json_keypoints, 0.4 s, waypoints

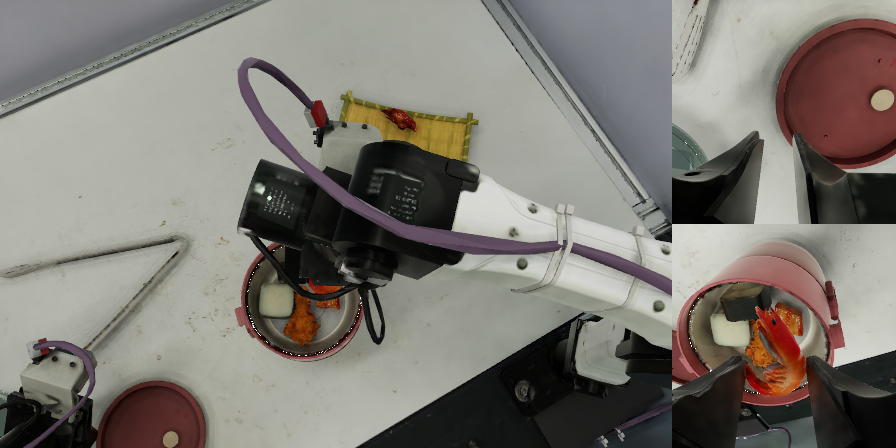R 256 -49 209, 27 1 -96, -48 -87 -14, 44. L 243 309 75, 30 -31 -90, -70 -71 1, 22. Camera 158 2 775, 23 -14 -96, -48 -88 1
{"right": {"points": [222.9, -49.6, 324.8, 270.8, -21.0, 213.9, 240.5, -76.1, 204.7]}, "left": {"points": [207.4, 346.3, 183.7, 228.7, 294.2, 75.6, 257.9, 324.0, 75.1]}}

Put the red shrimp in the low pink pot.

{"right": {"points": [203.4, -40.6, 328.8, 255.8, -15.3, 220.0, 226.9, -63.5, 209.9]}, "left": {"points": [207.4, 346.3, 183.8, 228.7, 294.4, 75.7, 257.8, 324.0, 75.2]}}
